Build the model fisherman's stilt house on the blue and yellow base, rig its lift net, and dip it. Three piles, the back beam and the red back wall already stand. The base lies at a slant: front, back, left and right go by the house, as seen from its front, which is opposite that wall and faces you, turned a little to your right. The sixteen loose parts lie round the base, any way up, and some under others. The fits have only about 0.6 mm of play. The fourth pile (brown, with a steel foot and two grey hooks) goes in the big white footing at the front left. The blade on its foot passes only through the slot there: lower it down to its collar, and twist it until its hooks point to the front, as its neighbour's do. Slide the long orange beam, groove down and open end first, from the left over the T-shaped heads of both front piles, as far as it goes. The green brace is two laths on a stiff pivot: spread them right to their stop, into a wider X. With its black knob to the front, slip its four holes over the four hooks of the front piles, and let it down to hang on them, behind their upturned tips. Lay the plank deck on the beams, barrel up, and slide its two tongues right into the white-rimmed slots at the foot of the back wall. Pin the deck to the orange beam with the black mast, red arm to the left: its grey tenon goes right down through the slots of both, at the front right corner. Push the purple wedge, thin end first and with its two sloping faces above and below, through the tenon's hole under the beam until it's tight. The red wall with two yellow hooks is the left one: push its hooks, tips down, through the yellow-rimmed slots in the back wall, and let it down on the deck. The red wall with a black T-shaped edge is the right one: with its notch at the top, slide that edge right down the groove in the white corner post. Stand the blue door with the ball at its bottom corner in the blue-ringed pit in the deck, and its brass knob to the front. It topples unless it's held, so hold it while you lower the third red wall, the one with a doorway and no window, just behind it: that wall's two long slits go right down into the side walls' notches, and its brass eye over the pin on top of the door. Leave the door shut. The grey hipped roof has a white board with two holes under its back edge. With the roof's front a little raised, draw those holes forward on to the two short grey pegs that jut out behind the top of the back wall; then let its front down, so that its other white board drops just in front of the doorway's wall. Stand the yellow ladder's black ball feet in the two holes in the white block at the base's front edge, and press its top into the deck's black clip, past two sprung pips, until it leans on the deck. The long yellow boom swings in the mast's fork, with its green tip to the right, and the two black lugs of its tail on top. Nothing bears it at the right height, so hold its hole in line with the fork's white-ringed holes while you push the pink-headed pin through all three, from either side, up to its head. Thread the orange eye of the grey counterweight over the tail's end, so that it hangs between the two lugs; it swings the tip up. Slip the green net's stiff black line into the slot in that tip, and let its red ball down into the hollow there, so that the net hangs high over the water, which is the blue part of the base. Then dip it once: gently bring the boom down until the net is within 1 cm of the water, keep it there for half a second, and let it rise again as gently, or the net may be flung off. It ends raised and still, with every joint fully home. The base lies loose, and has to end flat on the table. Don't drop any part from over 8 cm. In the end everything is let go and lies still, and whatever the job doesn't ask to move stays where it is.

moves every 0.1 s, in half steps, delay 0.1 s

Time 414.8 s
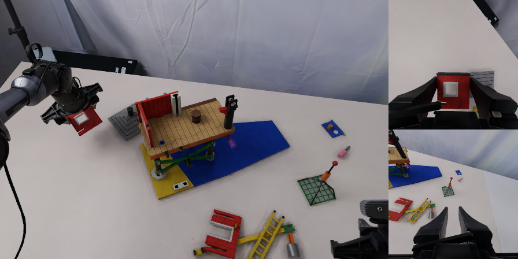C552 R577628296519567571598479494023 L420661387489593534579487560071

R490490514495482485500 L540466447500494486490
R490490512495482485500 L540470447498494486490
R488490514495480483500 L545470440497494484490
R484488515497476480500 L553468428497494482490
